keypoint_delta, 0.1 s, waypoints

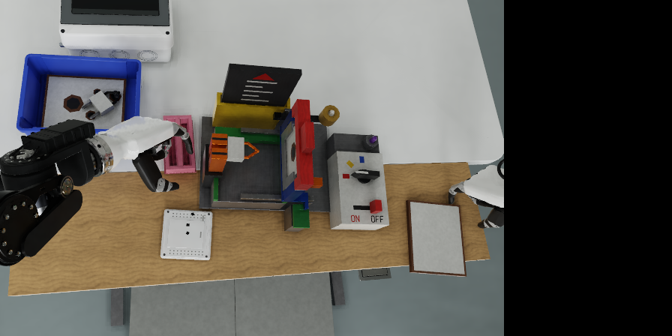R 558 754 167, -28 79 -55, -66 26 71, 60, tips -115 104 153, -126 181 163, -106 114 121, -122 112 104, -143 110 95. L 1 683 211, 77 55 -32, 32 10 94, 58, tips 47 100 186, 50 191 196, 52 125 145, 71 129 131, 93 133 126. Camera 774, 16 94 30, 99 -17 0

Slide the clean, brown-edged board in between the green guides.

R505501485504497497498500503t500501500i500499500r500500500 L502519466477529469459505468t500501500i500499500
